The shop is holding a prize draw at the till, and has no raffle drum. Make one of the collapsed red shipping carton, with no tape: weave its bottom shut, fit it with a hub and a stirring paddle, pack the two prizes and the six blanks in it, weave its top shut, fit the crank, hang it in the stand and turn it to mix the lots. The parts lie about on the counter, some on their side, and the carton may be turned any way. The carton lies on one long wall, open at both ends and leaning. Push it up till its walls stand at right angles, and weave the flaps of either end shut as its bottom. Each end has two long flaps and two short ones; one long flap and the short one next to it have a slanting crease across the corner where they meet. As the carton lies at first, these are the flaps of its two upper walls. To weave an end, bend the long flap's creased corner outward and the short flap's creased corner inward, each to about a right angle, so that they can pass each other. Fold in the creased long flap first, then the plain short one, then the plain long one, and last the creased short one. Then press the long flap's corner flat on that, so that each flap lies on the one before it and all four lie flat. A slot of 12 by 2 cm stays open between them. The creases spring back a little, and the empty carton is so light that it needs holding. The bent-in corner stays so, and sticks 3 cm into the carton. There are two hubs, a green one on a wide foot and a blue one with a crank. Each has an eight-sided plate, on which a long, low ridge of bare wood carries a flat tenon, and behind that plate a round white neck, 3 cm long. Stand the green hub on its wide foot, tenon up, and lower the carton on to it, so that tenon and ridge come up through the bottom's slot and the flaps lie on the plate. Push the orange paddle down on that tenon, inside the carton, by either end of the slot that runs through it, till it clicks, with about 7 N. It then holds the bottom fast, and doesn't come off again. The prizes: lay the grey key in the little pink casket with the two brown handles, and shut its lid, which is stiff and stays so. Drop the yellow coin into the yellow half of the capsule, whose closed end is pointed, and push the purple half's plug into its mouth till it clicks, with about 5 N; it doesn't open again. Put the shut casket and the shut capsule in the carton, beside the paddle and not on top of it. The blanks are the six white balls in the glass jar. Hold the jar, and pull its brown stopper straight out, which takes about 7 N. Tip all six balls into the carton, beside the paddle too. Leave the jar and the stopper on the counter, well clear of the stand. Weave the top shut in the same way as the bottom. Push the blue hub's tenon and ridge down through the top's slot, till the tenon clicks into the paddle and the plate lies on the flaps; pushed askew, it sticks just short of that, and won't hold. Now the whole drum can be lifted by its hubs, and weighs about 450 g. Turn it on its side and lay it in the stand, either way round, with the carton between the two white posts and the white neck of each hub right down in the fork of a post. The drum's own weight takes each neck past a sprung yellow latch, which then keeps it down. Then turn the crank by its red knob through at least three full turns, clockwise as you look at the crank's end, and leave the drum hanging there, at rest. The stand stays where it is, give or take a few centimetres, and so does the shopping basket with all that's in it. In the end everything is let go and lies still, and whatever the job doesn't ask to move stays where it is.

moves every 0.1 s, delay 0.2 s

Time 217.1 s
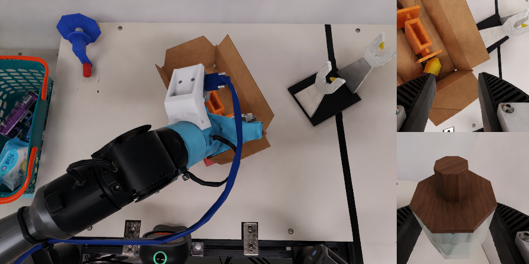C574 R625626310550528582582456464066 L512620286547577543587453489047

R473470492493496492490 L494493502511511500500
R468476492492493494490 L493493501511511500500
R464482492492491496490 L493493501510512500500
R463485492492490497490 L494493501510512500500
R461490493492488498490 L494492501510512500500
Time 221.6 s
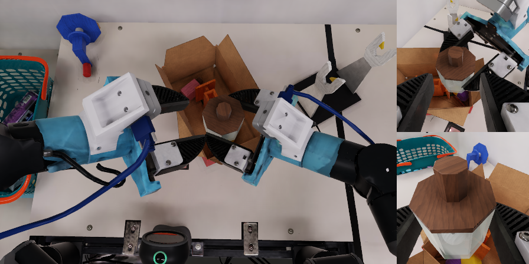C574 R506619288420541544547497588066 L496601281580552531537498407052

R490504489495494503490
R492504489496494502490
R492504489496494502490
R493504490496494502490
R494503491496495502490
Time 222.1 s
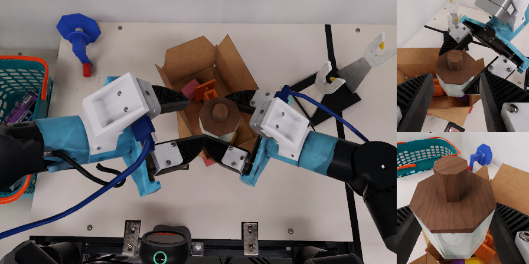C574 R505620287419540542545499589066 L496601281580552531537498407052

R496501494498497502490
R498500497
hold
hold
hold
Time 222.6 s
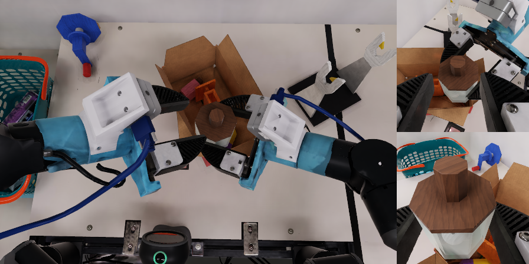C574 R503621285416540537541503591066 L496601281580552531537498407052

hold
L511508505500500499495
L523516510501500498495
L525517512502499498495
L522514509
L517508506
